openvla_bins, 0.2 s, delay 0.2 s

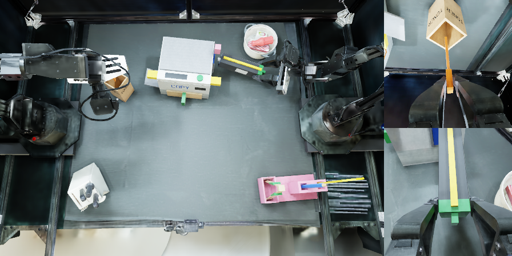R 220 -194 919, -87 -12 47, 25 -94 23, 36. L -243 -174 770, -8 -18 98, -98 20 -4, 7. Camera 906, 0 -25 -97

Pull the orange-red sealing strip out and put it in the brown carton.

128 128 128 128 128 128 0 128 128 128 128 128 128 0
